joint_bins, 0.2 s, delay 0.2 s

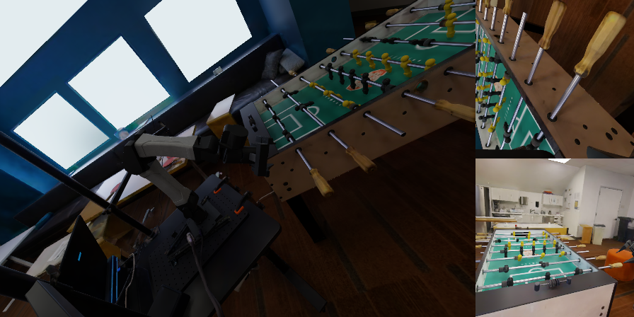R joints -44 90 59 -15 -20 56, 351 -207 205, 71 -20 -68, -70 -5 -71, 74. Camera 87 -716 613, 24 82 -51, 68 -52 -52

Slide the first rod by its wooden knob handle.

115 153 144 130 132 137 255
